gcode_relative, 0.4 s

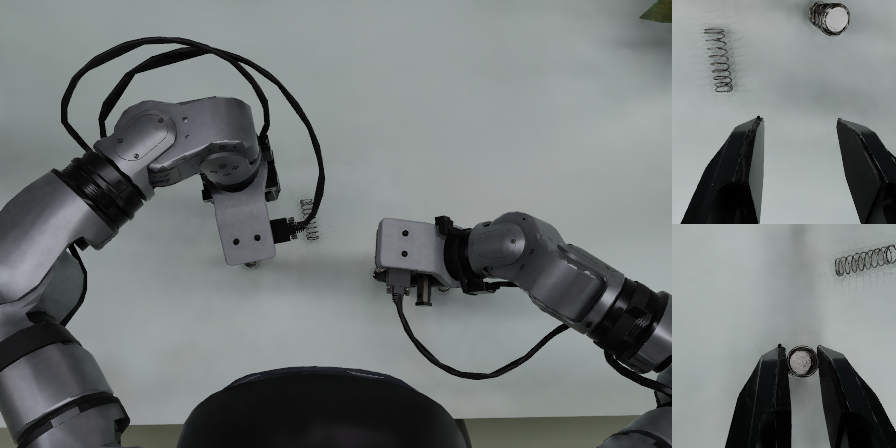R 217 -46 56, 3 67 -75, 100 -6 -1, 16. L 288 104 83, -1 0 -100, -20 98 1, 41. Camera 99 7 718, 24 0 -97, 0 -100 0

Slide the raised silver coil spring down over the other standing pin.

T1 G91 G1 X-0.3 Y0.3 Z-6.3 A0.0 B0.0 C0.0 S0.0
T2 G91 G1 X0.0 Y0.0 Z0.0 A0.0 B0.0 C0.0 S40.8
